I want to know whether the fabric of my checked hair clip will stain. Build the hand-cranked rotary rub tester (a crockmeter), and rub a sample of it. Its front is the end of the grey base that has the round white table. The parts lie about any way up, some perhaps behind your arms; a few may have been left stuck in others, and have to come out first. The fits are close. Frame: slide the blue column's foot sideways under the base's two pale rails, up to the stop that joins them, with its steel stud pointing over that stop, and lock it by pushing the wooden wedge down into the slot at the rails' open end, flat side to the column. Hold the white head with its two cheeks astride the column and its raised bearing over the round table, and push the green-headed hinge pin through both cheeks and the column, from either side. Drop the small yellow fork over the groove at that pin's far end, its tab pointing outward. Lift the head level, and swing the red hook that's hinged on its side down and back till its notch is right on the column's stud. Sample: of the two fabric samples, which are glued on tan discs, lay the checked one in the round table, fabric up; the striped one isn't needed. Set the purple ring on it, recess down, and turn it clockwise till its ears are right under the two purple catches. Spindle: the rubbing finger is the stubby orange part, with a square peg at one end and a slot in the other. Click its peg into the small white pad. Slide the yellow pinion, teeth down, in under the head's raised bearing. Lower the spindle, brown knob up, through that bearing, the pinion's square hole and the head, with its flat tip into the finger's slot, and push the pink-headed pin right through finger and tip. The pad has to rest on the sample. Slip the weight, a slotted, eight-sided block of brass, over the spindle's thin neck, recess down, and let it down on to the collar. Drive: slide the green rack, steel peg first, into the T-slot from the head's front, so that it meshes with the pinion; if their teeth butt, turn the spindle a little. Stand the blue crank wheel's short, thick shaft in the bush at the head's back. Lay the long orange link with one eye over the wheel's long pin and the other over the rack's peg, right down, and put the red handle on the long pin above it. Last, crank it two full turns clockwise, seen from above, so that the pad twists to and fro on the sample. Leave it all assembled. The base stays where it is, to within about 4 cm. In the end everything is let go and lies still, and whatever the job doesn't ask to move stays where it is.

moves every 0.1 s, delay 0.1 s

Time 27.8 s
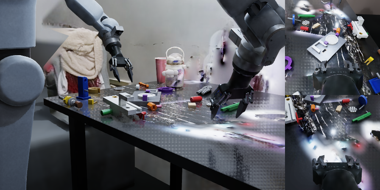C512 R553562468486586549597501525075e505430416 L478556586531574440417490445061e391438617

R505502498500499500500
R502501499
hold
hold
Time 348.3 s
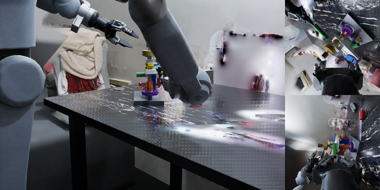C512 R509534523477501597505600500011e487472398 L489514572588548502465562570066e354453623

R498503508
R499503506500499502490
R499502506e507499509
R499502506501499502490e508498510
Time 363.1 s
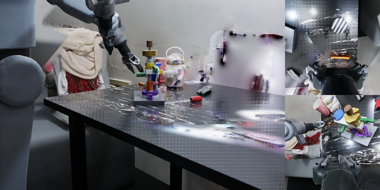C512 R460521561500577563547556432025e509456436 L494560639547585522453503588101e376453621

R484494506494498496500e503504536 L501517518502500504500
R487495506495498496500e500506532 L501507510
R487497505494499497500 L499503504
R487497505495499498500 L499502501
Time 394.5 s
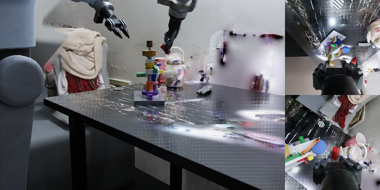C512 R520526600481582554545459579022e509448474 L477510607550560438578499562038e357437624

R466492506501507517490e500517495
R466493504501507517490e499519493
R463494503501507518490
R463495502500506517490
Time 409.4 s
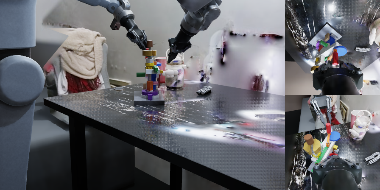C512 R520535568464572560590510543000e509461443 L503525593550570449570501572022e379440621

R498534504495509509500
R497532504496508508500
R496528505497506507500
R496523508497505505500
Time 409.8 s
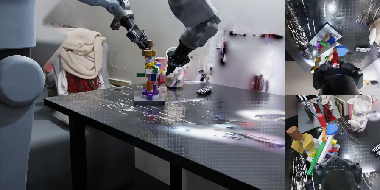C512 R519548569462571559592523532000e508468448 L503525592550570449570501571022e379440621

R496521508498504504500
R497516507499503504500
R499509503499502502500
R498505505
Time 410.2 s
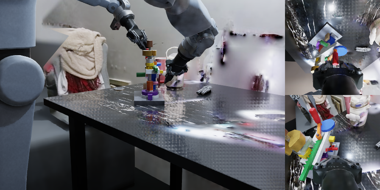C512 R517555571461571559592528527000e506472452 L503525592550570449570501571022e379440621

R497505507
R495506508
R497505506
R497504506
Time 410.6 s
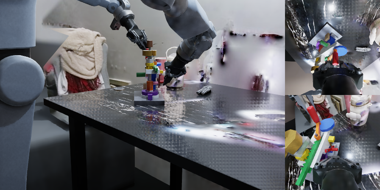C512 R516558574461571559592529526000e506473454 L503525592550570449570501571022e379440621

R497505506
R497505506
R498503504
R499501502e502496503
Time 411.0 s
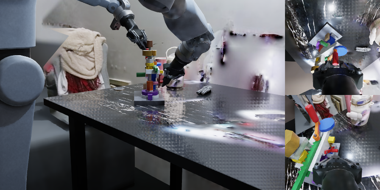C512 R515559575461571559592529526000e505474456 L503525592550570449570501571022e379440621

Re502495502
hold
R501498501
R501498501
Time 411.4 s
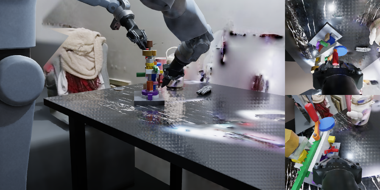C512 R515560575461571559592529526000e506473457 L503525592550570449570501571022e379440621

R501498501
R501498501
R501498501
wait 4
R500499502
R500498503499501501500
R500497504
R500497505
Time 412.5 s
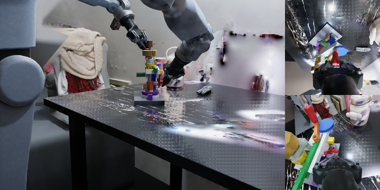C512 R515559576461571559592529525000e506473457 L503525592550570449570501571022e379440621

R500497504
R500498503
R499499503
R499499504e502494505
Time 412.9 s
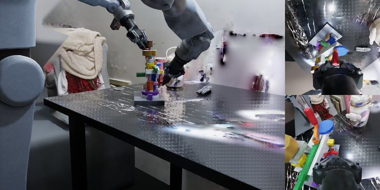C512 R515558577461571559592529525000e506472458 L503525592550570449570501571022e379440621

R499499503e502494505
R500499502
R499498502
R499498502
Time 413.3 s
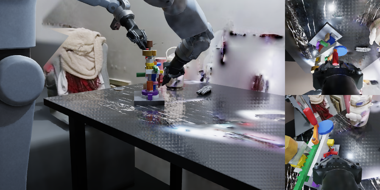C512 R515558578461571559592530525000e507471458 L503525592550570449570501572022e379440621

R499498502
R499498502
R499498502
R499499502
R499499502
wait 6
R502497494500499499500 L501500506500500501490
R504495488 L501499511
R512488482 L504499515
R519485478 L506500516
R527486478 L510501515
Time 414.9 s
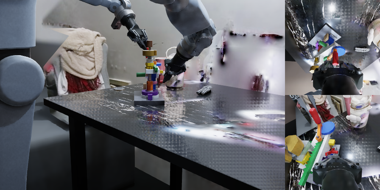C512 R517554574461570559592529527000e507469456 L504524595549570449570502571022e381440621

R531489478 L512502513
R534492478 L513501508
R536492477 L514500505
R524497484 L515499501
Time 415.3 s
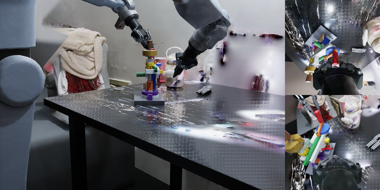C512 R529547566460570559592529527000e509465453 L509525599549571449570502571022e386441619

R512502491 L515499498
R502505495 L513499494
R501505495 L511500492
R501505495 L509501489
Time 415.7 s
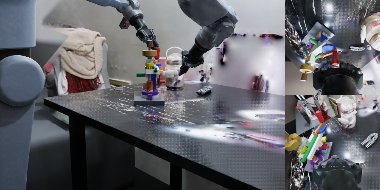C512 R532546565461571559592529526000e509464453 L513524598550571450570502572022e390442617

R502504496 L507500487
R502504496 L504500484
R501503496 L501499482
R500503496 L497500482
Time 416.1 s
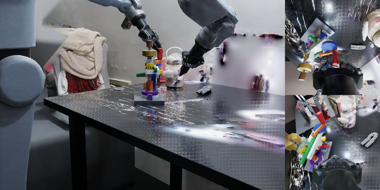C512 R532547565461571559592529526000e509464453 L516524594550571450569501572022e391442617

R501503496 L494500482
R502504496 L490501484
R502504496 L488501485
R502503496 L485501489
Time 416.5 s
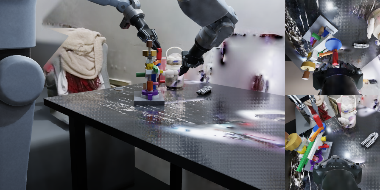C512 R532546565461571559592529526000e509464453 L513524589551570450569501572022e388441618

R502503496 L484501492
R502504496 L485501497
R502504496 L485502501
R501503496 L486502505
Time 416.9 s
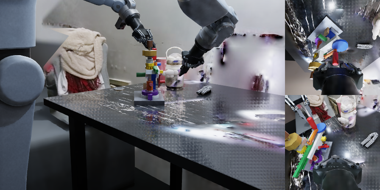C512 R532547565461571559592529526000e509464453 L508524587550570449570502572022e384440620

R500503496 L487502507
R501503496 L490501510
R502504496 L492501513
R502504496 L495501515
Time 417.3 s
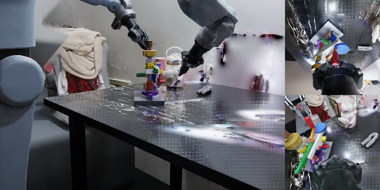C512 R532546565461571559592529526000e509463453 L504524590550570449570502571022e380440621

R501503496 L498502517
R501503496 L501502518
R501503496e501496501 L504502518
R502504496e501496501 L507502516
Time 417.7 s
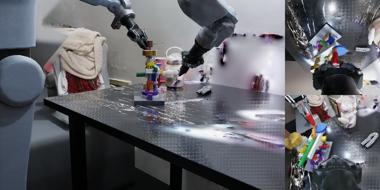C512 R531547565461571559592529526000e509463453 L504524595550570448570503571022e381440621

R502503496 L510502515
R502502497 L513502512
R502502498 L514501508
R502502497 L514500503
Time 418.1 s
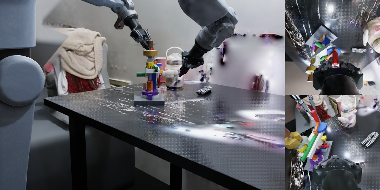C512 R532547565461571559592529526000e509462454 L508525599549571449570502571022e385441619

R501502497 L515499500
R501502497 L515499495
R501502497 L514499492
R502502497 L510500490
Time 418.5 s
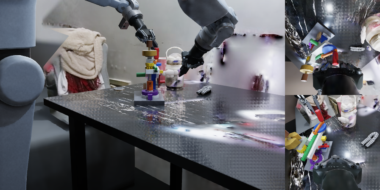C512 R531547565461571559592529526000e509462454 L513524598550570449570502571022e390442618

R502502497 L508500489
R502501497 L505500486
R502501498 L503500483
R502501498 L499500482
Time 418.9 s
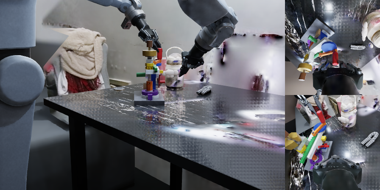C512 R532547565461571559592529526000e509462454 L516524595550571450569501572022e392442617

R501501498 L496500482
R501501498 L492500483
R501501498 L489501484
R501501498 L486501487
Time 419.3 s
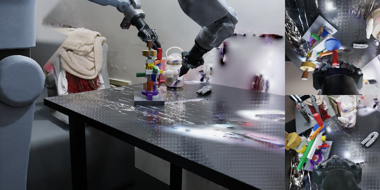C512 R532547565461571559592529526000e509462454 L514524590551570450569501572022e389441618

R501501498 L485501489
R501501498 L484501494e485503505
R502501498 L485502498e485504505
R502501498 L486502503
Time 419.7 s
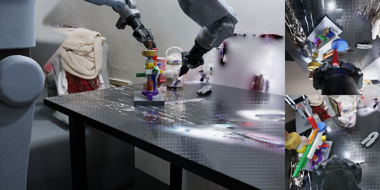C512 R531547565461571559592529526000e509462454 L509524587550570449570502572022e384441620

R501501498 L487501505
R501501498 L489500508
R501501498 L491500511
R501501498 L495501508
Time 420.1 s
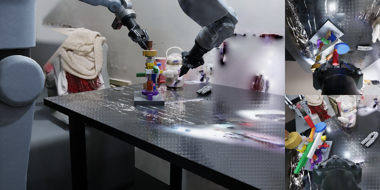C512 R532547565461571559592529526000e509462453 L504524589550570449570502571022e380441621

R501501498 L497502510
R501501498 L498502511
L498502513
L498502510
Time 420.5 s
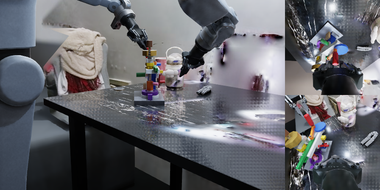C512 R532547564461571559592529526000e509462453 L503524592550570448570502571022e379441621

L500502509
L501502509
L502502511
L502502512
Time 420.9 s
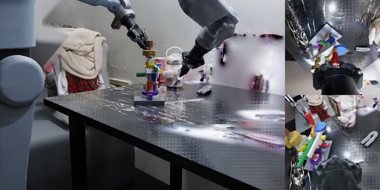C512 R532547564461571559592529526000e509462453 L503524594549570448570503571022e379441621

L501502509
L501502506
L500502503
L500502503
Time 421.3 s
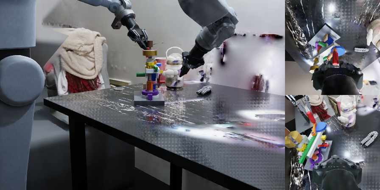C512 R532547564461571559592529526000e509462453 L504524596550570449570502571022e380441621

L500501502
L500501502
L500502502
L500502502
L500501502501500501516
L500501502501500501516
L500501502501500500514
L499502501
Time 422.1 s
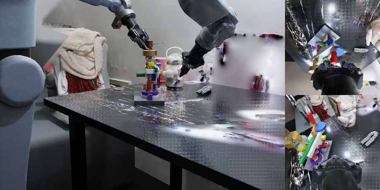C512 R532547564461571559592529526000e509462453 L504524596550571449570502572036e380441621

hold
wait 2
L491488509
L482475517
L480460524
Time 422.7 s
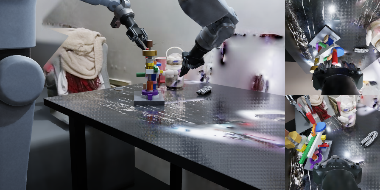C512 R532547564461571559592529526000e509462453 L501521598549571449570502571037e378440622

L480455520
L490471511
L498490503
L500501497
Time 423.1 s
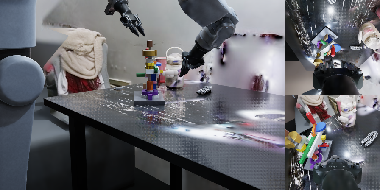C512 R532547564461571559592529526000e509462453 L495508606550571450570501572037e370434623

hold
hold
hold
hold
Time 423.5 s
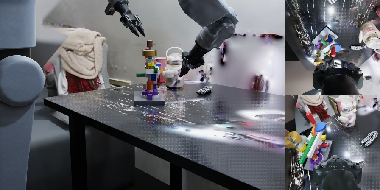C512 R532547564461571559592529526000e509462453 L495508605550571450570502572037e370434623

hold
hold
hold
hold
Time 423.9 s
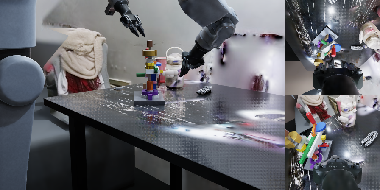C512 R532547564461571559592529526000e509462453 L495508605550571450570502571037e370434623

hold
hold
hold
hold
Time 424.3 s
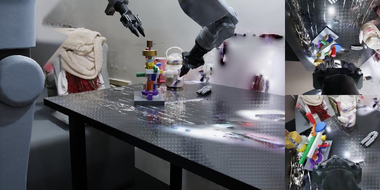C512 R532547564461571559592529526000e509462453 L495508605550571450570502571037e370434623

done
